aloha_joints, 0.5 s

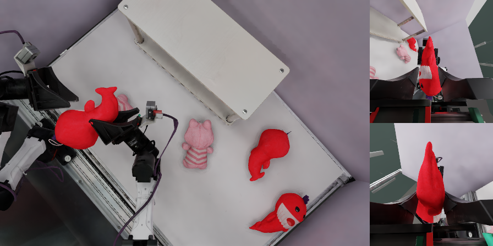R joints 48 115 79 67 -36 92, 257 173 375, 2 91 42, 31 39 -87, 61. L joints 34 45 51 -2 73 -72, 231 256 395, 78 -63 2, -25 -28 93, 57. Camera 394 -41 1191, 4 5 -100, 75 -66 0
[0.599, 0.783, 0.890, -0.039, 1.274, -1.252, 0.68, 0.839, 2.000, 1.386, 1.166, -0.631, 1.614, 0.72]

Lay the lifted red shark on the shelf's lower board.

[0.595, 0.791, 0.881, -0.048, 1.235, -1.230, 0.67, 0.839, 2.009, 1.390, 1.143, -0.622, 1.635, 0.23]
